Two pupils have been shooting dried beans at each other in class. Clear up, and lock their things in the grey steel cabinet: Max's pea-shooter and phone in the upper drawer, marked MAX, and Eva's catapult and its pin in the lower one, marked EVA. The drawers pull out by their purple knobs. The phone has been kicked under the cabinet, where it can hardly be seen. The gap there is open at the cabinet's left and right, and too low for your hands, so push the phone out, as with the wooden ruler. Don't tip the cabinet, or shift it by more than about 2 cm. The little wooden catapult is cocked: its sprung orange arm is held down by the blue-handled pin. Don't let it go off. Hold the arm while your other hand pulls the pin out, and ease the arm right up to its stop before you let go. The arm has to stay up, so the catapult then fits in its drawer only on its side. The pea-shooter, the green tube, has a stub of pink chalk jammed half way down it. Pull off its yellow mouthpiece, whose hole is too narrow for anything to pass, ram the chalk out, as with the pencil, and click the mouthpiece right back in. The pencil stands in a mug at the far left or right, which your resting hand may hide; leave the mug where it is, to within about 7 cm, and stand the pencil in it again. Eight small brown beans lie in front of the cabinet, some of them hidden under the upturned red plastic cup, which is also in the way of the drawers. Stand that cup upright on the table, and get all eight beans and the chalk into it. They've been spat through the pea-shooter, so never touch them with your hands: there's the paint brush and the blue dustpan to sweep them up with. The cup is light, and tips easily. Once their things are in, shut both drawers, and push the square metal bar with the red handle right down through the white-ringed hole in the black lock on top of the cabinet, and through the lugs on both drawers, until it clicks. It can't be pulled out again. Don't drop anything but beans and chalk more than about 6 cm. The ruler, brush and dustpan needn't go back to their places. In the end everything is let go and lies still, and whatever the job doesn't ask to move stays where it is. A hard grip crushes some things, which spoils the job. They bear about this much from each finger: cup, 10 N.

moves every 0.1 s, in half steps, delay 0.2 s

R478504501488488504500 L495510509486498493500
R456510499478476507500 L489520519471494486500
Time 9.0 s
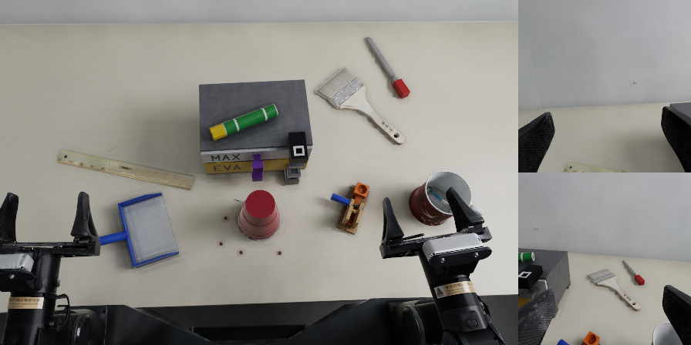C569 R565656300486511598599494515100 L421646296499494600600501501100

R441510500467470510500 L484526526462492480500
R437508499465470509500 L484528528460490475500
R435508498462472506500 L483530530459488473500
R430510499461472503500 L483530530459488473500
R426512499458474500500 L483532530459486473500
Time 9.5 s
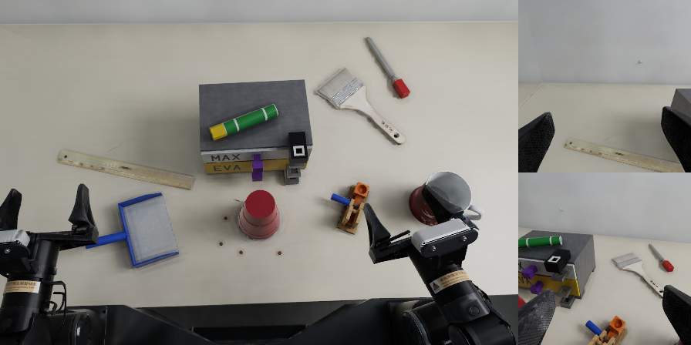C569 R556658299469528591595501532100 L419650300495516599600493507100

R422512498457476495500 L483532530461486471500
R418512497460480494500 L483532530461484471500
R416510498463484491500 L481532529463484472500
R419510501469492487488 L481530529463482472500
R418510503471494486488 L481530529463482474500
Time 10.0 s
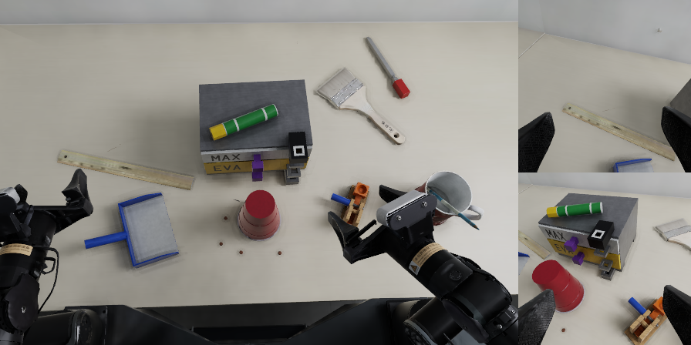C569 R538662298452556567586514549100 L415658306491547588595477522100

R420512504476498485494 L481532529463480472500
R419514501478500484500 L479536531463478474500
R419518501483504483500 L479538531464478475500
R421520502487506483500 L478536533464478475500
R427532504490508481500 L478538533464476475500
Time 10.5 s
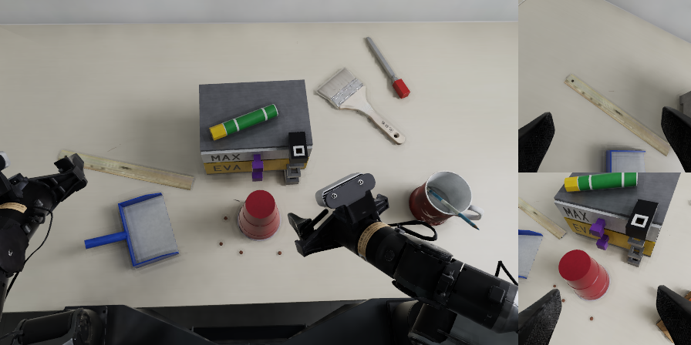C569 R520665297458573554586514549088 L411664312491570571586469541100

R433544504492508480500 L478540533464476477500
R439552504495510479500 L478542533464474475500
R446556504495510477500 L475540534464472477500
R464536504499508485500 L475542534466472477460
R483516505501504492500 L475544534466470477460
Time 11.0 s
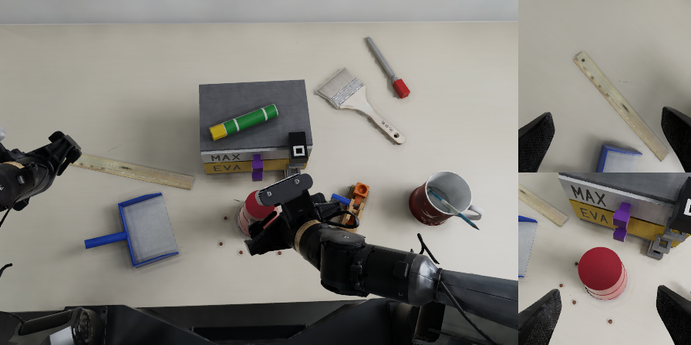C569 R506675297472582549590505543088 L407673320495587549572469562100

R496502505 L475546534465470479466
R500500506 L473548535465468479485
R501498504 L472548537466468482495
R501498504 L472548537466466484500
R501498504 L473546535467468484500
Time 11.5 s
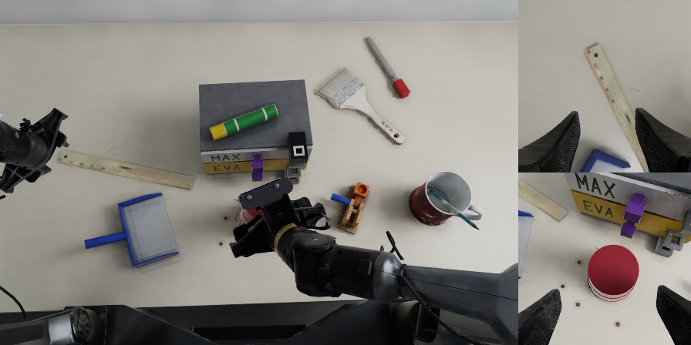C569 R503678297474583549590502543088 L401682328501596527552477582052

L477542530470470487500
L479536522476474489500
L483530517481478493500
L485526512483482494500
L488520511486486497500
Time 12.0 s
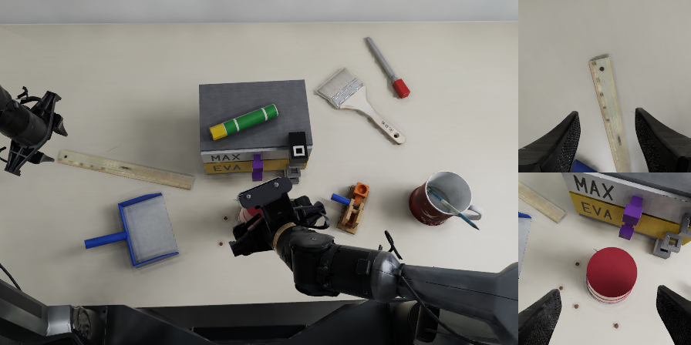C569 R503677297475583550590501543088 L397689335505599512535487593051

L489518507488488498500
L492516506488490498500
L492516506489490496500
L492516506491490497500
L492514504491492497500
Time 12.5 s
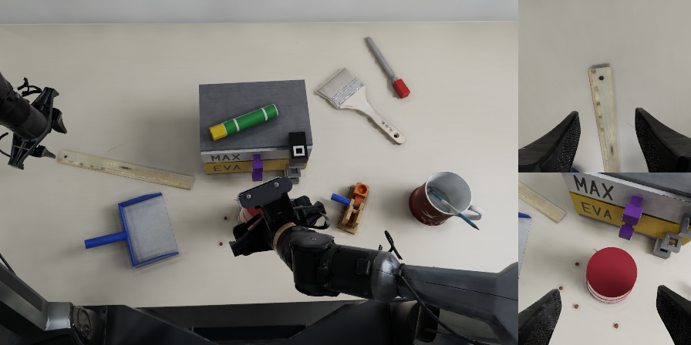C569 R504677297475583550590501543088 L395693339507600505526494596051

L496510501492494497500
L497506497494496498500
L498504495
L498504495
L499504496
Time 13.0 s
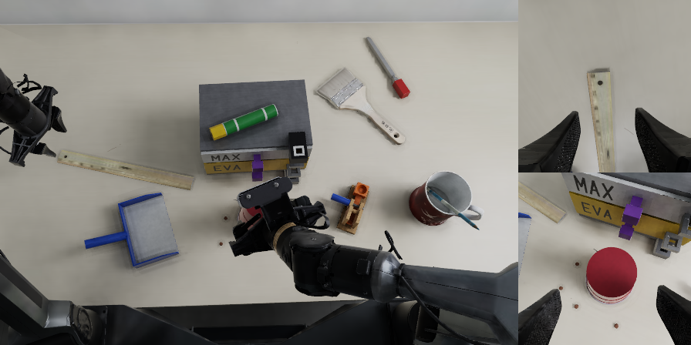C569 R504677297475583550590501543088 L394694340508600502523496597051

L499504496
hold
hold
hold
hold
hold
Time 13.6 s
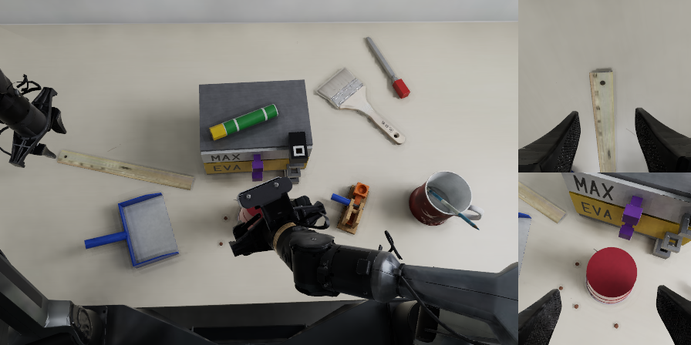C569 R504677297475583550590501543088 L394695339508600501522497598051

R498518512 L499524497
R495534521 L497546497
R495532520 L499544497
R496534518498500499500 L499546497502498501500
R498534516 L499542497
R499536515 L499542497
R500530513 L501538498
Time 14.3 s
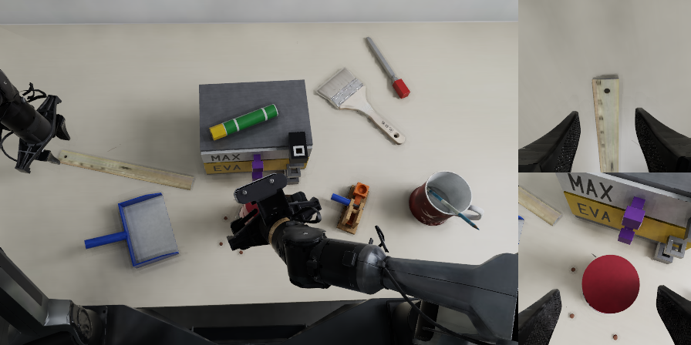C569 R502683301477583550591499542088 L394702338508600500521498598051

R500526511 L503532499
R501524509 L502526501
R502522507 L502524501
R502522505 L504524499
R502522505 L504524499
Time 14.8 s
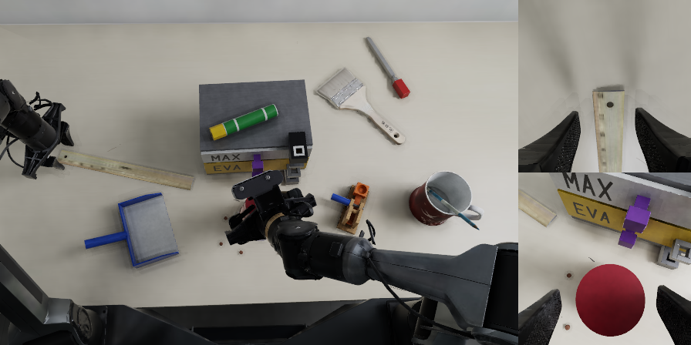C569 R501687304477583551591500542088 L393708338508600500520499598051

R502520505 L504522499
R504516501498502499481 L504516499
R504512499498502499481 L504510499
R505508498498502499491 L504506499
R505506498 L504506499
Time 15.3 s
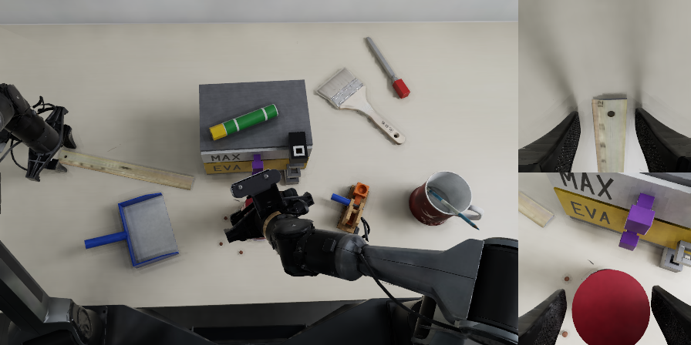C569 R501689305477583551591499542070 L393711338508600500520499598051

R503506497 L504506499
R503506497 L504504499
R503506497 L504502501
R503504497 L504502501
R503504497500498500493 L504502499500500500475
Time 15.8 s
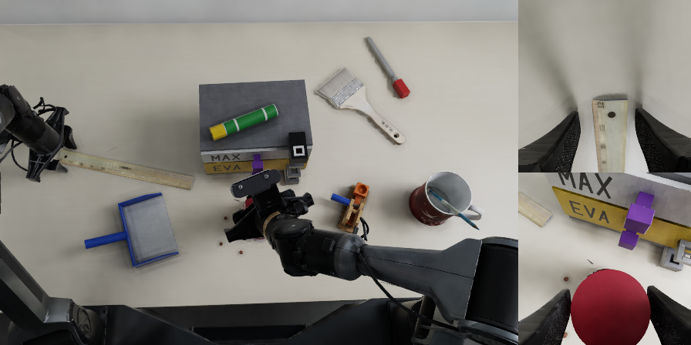C569 R501689305478583551591499541070 L394711338508600500520498598051

R503502499500498500493 L502502501500498500475
L501502498500498500488
hold
hold
hold
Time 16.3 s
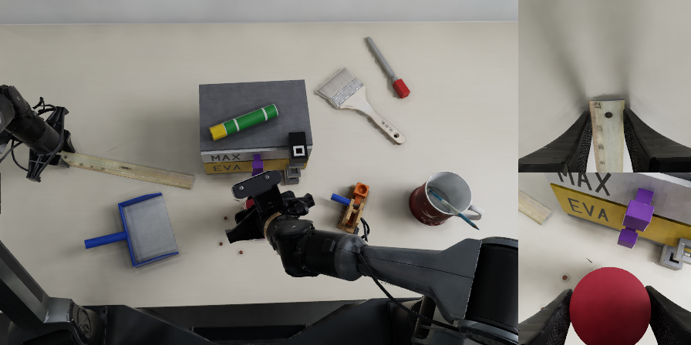C569 R501690305477583550591499542065 L394711338508600501520497598030

L501502498500500500507
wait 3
L506496506498488499500
L511492517497476501500
L522492529497462501500
L528494540499456502500
L550494533499468502500
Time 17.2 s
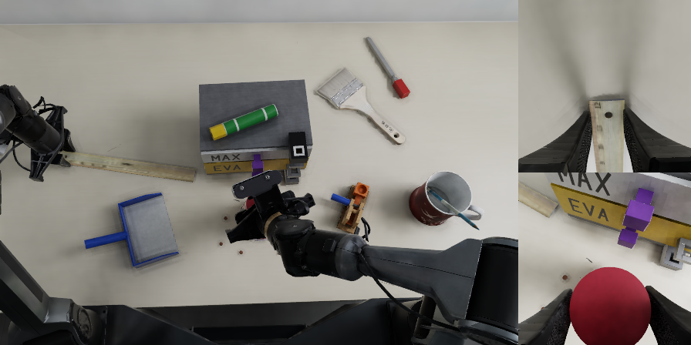C569 R501690305477583550591499542065 L395711339507600502509498600030

L568494524499480502500
L581494518499492502500
L584494515
L585496511
L586496509
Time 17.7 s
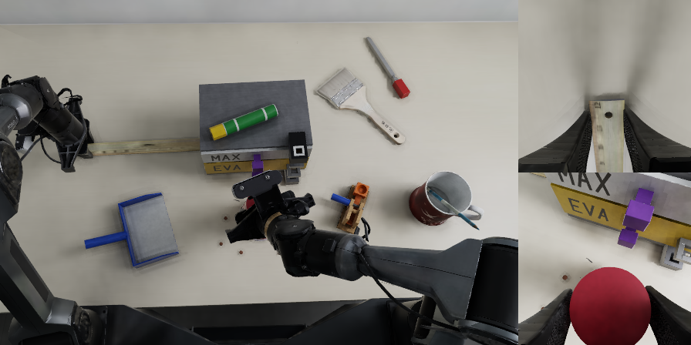C569 R501690305477583550591499542065 L408711344506600501494499600030

L587496507
L589494506
L589494506
L590494509501500498500
L590494510
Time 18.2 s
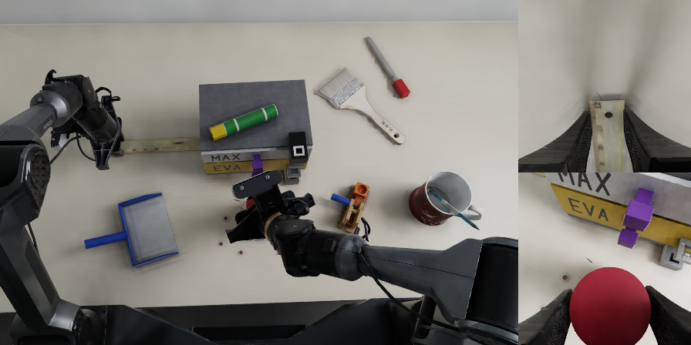C569 R501690305477583550591499542065 L425711345505600501494499600030

L591494513
L593494514
L593494514
L592494511
L592494509
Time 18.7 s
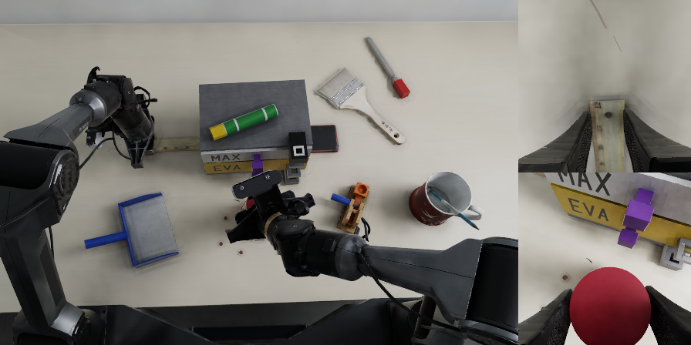C569 R501690305477583550591499542065 L442711347506600503494498600030

L564494506
L535494502
L513494500
L506494502
L506494502499498497517
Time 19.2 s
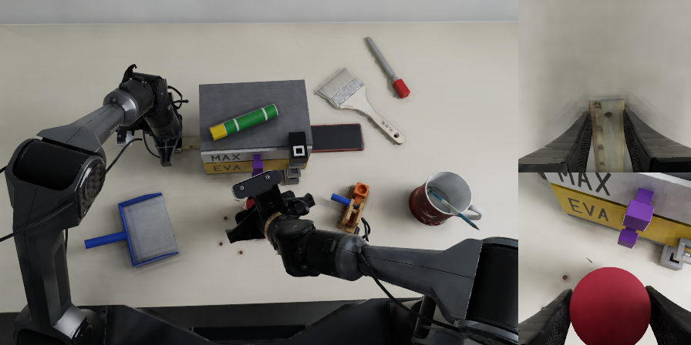C569 R501690305477583550591499542065 L454711347506600503495498600030

L506494502499498497517
R498474499499502502500 L504494501498500499509
R498448499 L502494501
R485444501492508516500 L499468502
R473452503487514530500 L496442501
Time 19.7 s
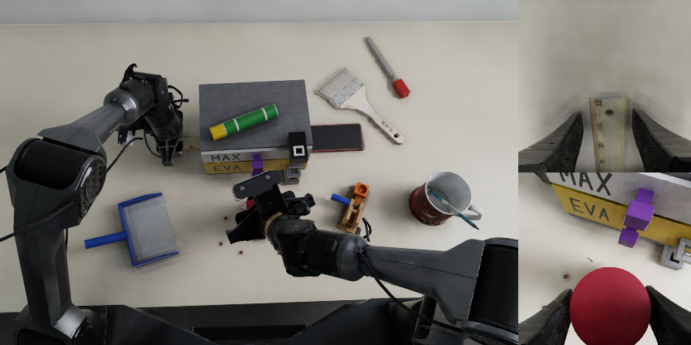C569 R502688304477584549591501542065 L454711347507600501494499600046

R466470507485518537500 L494418498504500499500
R459478507483518541500 L495402496507502498500
R453482507482518545500 L492400493510502497500
R452486504481520546500 L491404490509502499500
R454490505482520545500 L490406486509502499540
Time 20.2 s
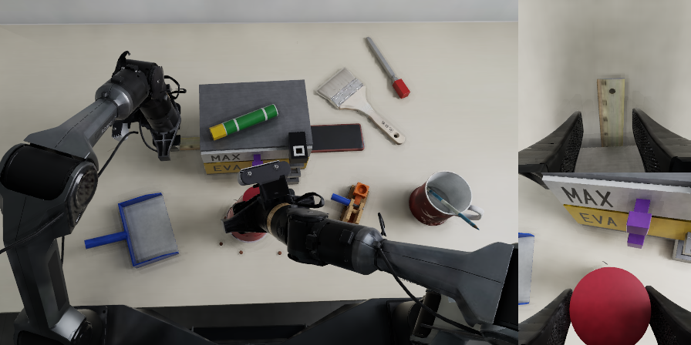C569 R498683304467583544593520532065 L455700346507600501494499600046

R458494504481520542500 L489408483510502497540
R458498504479520541500 L489408477510504495538
R458500504479520541500 L487412470512504496520
R456500504477522541500 L487420457515506495507
R458498504479522541500 L486428449516508491500
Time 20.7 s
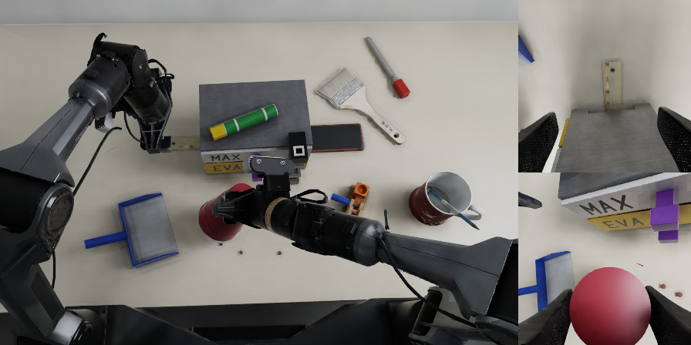C569 R489682305447575539584553512065 L454679342510599508495492600099

R458498506479522541500 L486436442519508490500
R458498506479520541500 L487440440523508489500
R455498507479520541500 L488444438526508488500
R453496507479520541500 L487448440528510487500
R453496507479520541500 L487450440530510487500
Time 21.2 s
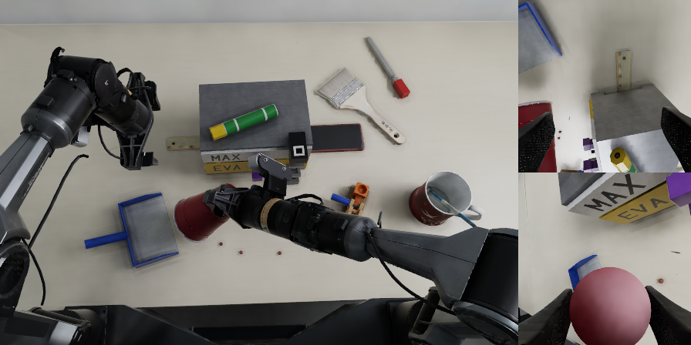C569 R481683305434565537567574490065 L451666329517597517499482598099

R455494507478520543500 L487450440530510487500
R452494504480520544500 L487454436530510487500
R451494502480520544500 L487458434530510487500
R449494501482518545500 L488488437530508487500
R448494503482518545500 L489514441528508487500
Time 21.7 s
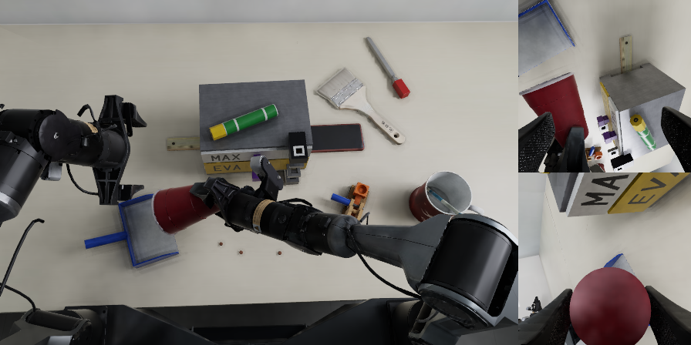C569 R473683307423550540541586470065 L449657314528591532503466594099

R450492504485516541500 L491540461522506491500
R456490504489516538500 L493548478518504496500
R458486504492512535500 L494544494516502497500
R466482505495508526500 L493524502513500498500
R471482505498506523500 L495518502511500500500
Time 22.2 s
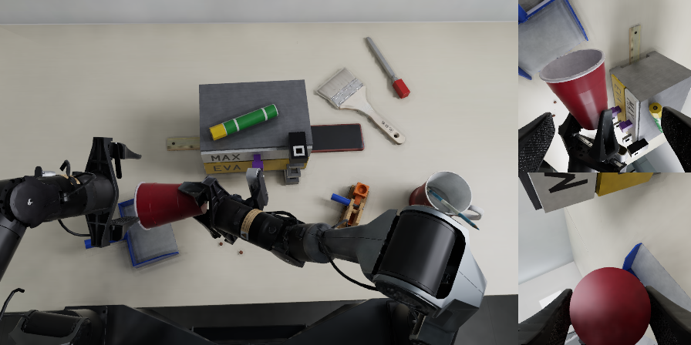C569 R466685307418536545515589456065 L448665304535585540504456590099

R471482503499504521500 L495516502511500500500
R473484503500504519500 L495520502509500499500
R473484503500504519500 L495516502509500499500
R474486501500504517500 L495514502509500499500
R477486500498504516500 L495512502508500501500
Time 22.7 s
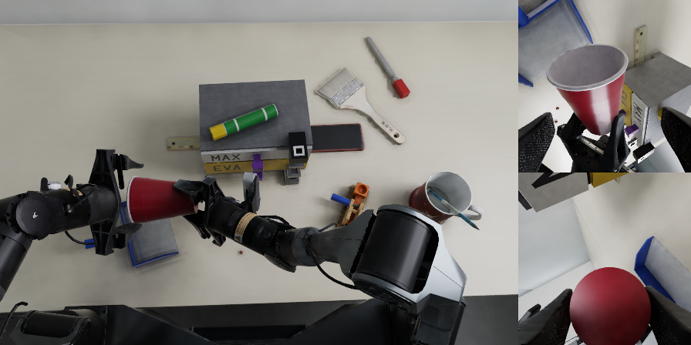C569 R463685308417529548504589454065 L448670303537583541504454589099

R477486500499504515500 L492512504510500501500
R478484501499502515500 L492512504510498501500
R480484502502502513500 L494508504508498501500
R483486500501500509500 L494502506506498500500
R485486501502500507500 L495496507506500500500
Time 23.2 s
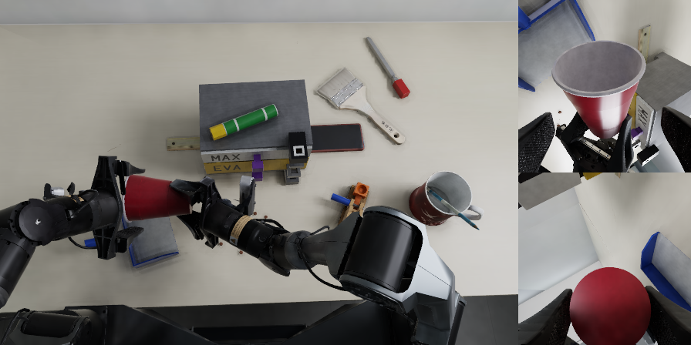C569 R461685308417524550497588452065 L447673302537583543504453588099

R485486499502500507500 L495496507506500502500
R485488499502498507500 L496498505506500502500
R489490500 L494498504
R494494500 L494498504
R495496496 L497498503
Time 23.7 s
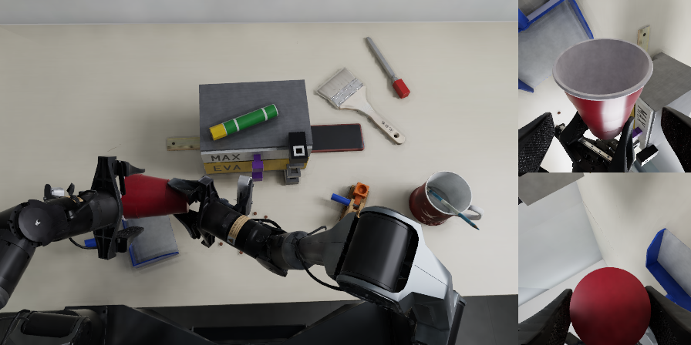C569 R460683308416522550494588453065 L447673302537582544504452587100

R497498497
hold
hold
hold
hold
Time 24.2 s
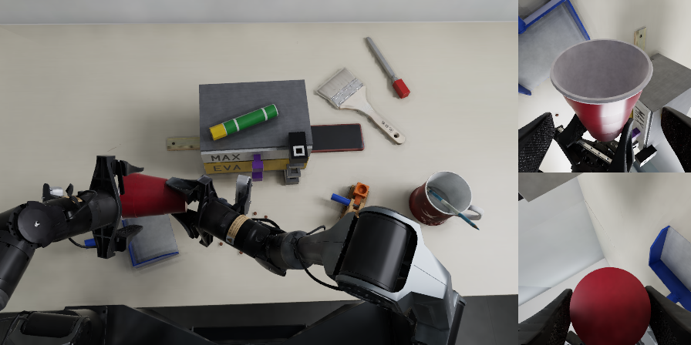C569 R459683308416521550494588453065 L447672303537581545504450587099

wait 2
L506518506
L513532511501498503500
L512530513
L512532513
L513532511
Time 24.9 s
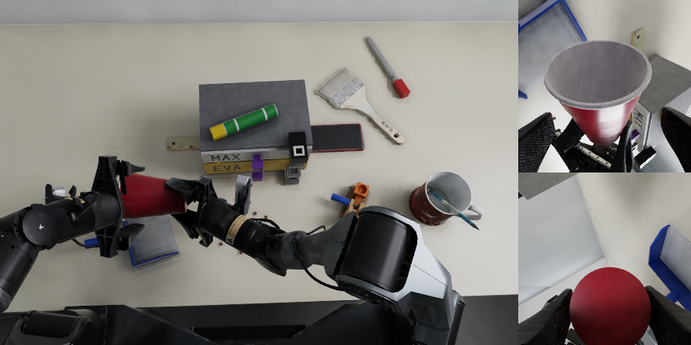C569 R459683308416521550494588453065 L448675304536581547505448585099

L514532509
L512526508
L510522508
L511522506
L511522506
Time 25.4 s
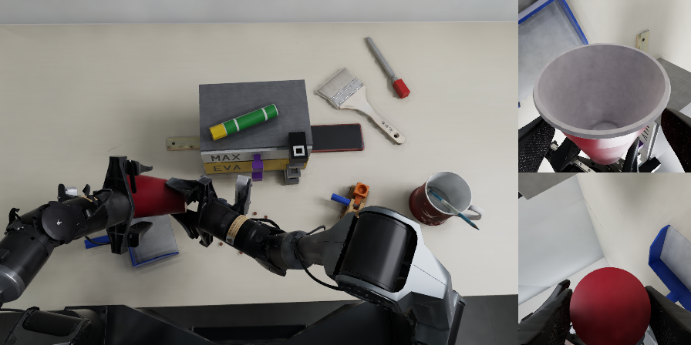C569 R459683308416521550494588453065 L449680306535581547503449586100

L511522506
L509520505
L506514502497500501484
L504510499497500501484
L503510497496500501492
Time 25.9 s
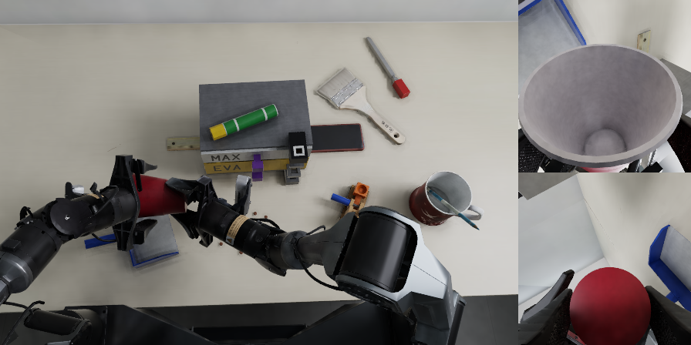C569 R459683308416521550494588453065 L451682308535581548503448586092

L503508499
L503508499
L503504499
hold
hold
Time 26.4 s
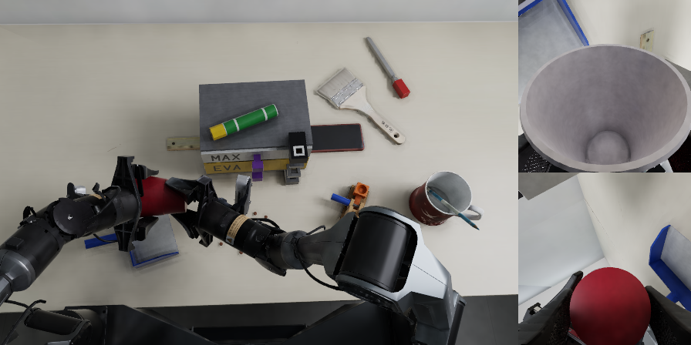C569 R459683308416521550494588453065 L451684308535581546503450586084

L502500501499502502494
L502500501502502501494
hold
hold
hold
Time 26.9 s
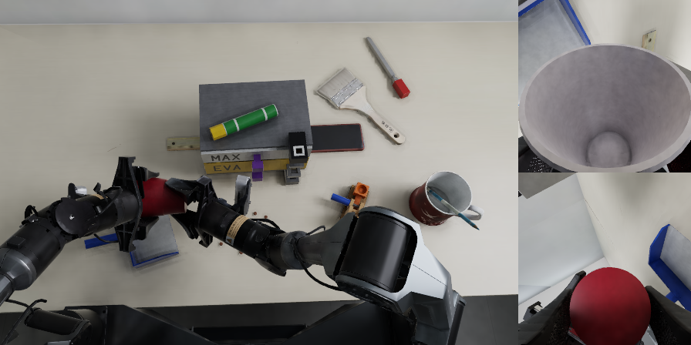C569 R459683308416521550494588453065 L451684307535582546504450586079

hold
hold
hold
hold
hold
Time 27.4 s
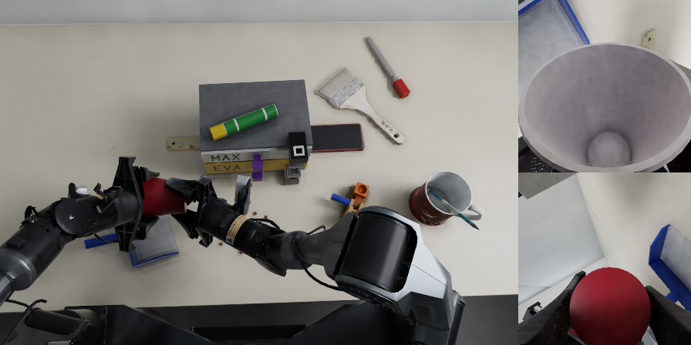C569 R459683308416521550494588453065 L451684308535582546504450586079

L499498502500498500505
L499498502500498500505
hold
hold
hold
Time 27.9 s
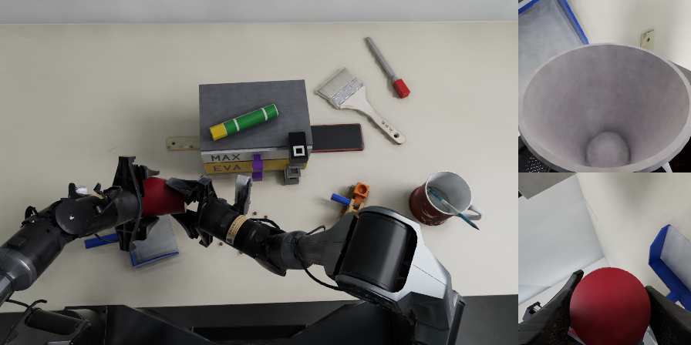C569 R459683308416521550494588453065 L451684308535581547503449586083

hold
L500500500499502502493
L500498500500502500493
hold
hold
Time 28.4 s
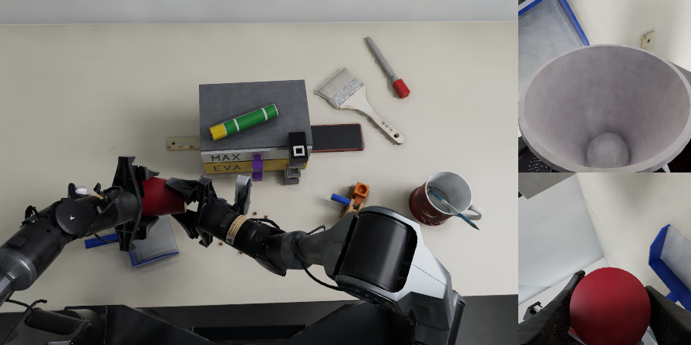C569 R459683308416521550494588453065 L451684308534582546503450586079

hold
hold
hold
hold
hold
hold
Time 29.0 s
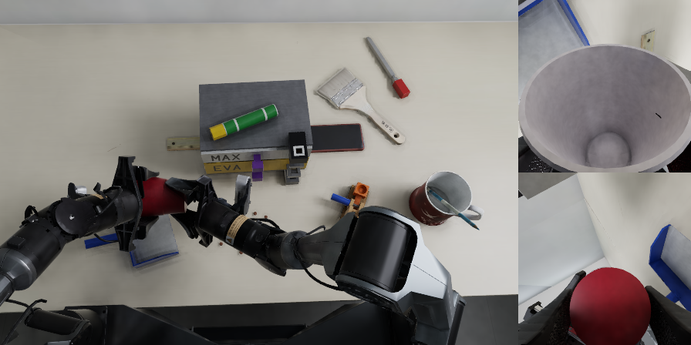C569 R459683308416521550494588453065 L451684308535582546504449586079

R500502500500500500525
R500502500500500500525
R500502500500500500513
hold
R524498485
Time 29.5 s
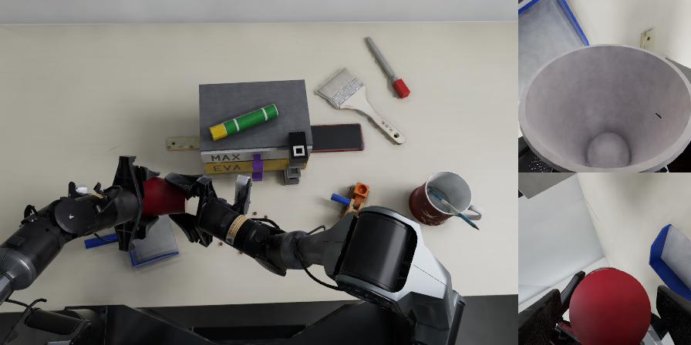C569 R459683308416521550494588453089 L451684308535582546505449586079

R548492472
R566482464503500497500 L491488507516498503500
R568468463505500498500 L484474516531500509500
R567454466510500495500 L477470524541502517500
R566446470515498493500 L474472527545504522500
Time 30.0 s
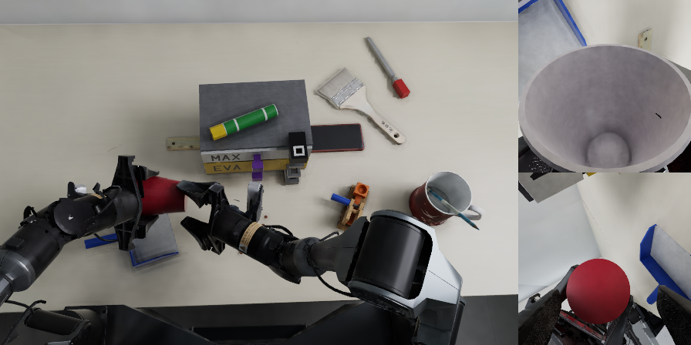C569 R467681302416523548497588453089 L450682309534579551505444583079

R563444471518496491500 L468488529541504529500
R563450471517496489500 L463500532536504536500
R565456472519496490500 L461510533530504542500
R567458473520496490500 L461520531526504547500
R571460478524498487500 L464524530520506552500
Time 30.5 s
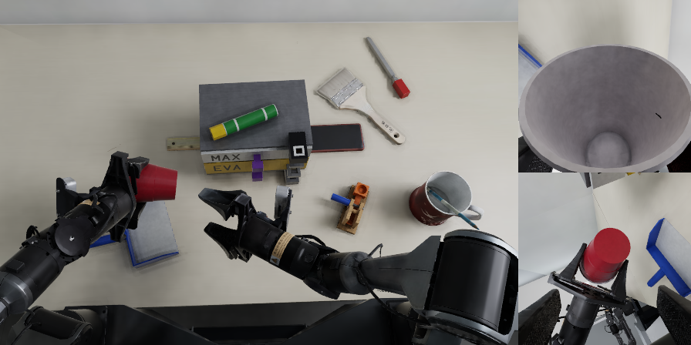C569 R480669296415520548502593465089 L445678315522567571519426565079

R575464486527500484500 L463524527516504552500
R580472496531502479500 L463522525513504553500
R583480504533504473500 L464522523510504555500
R585490517533508467500 L464522523509504554500
R582498527534510463500 L464520523507504553500
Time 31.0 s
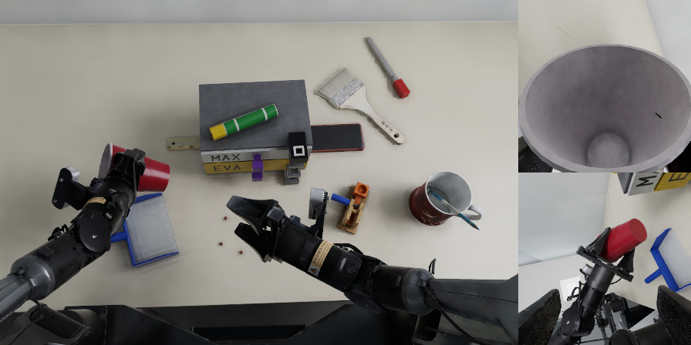C569 R492660293415518549510598482089 L439682321504564577543429556079

R577508534530512462500 L469516523507504553500
R575512535529514459500 L472512524506504555500
R572516536527512459500 L472508524506504555500
R570520537526512456500 L472508524504504554500
R570522537522512455500 L473508522502502554500
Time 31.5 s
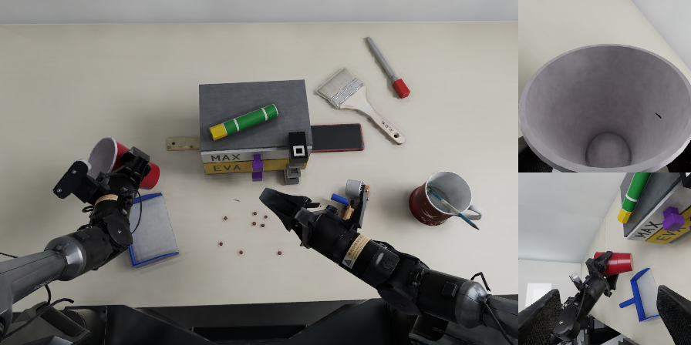C569 R509658299425524561535593506089 L433687325482559579569450552079

R568520537521512452500 L475506523502502554500
R570518537519512454500 L476506521502502554500
R568512541516512455500 L476506521502500554500
R566506542514510454500 L476510519500500553500
R564504540512508453500 L476512519500500553500
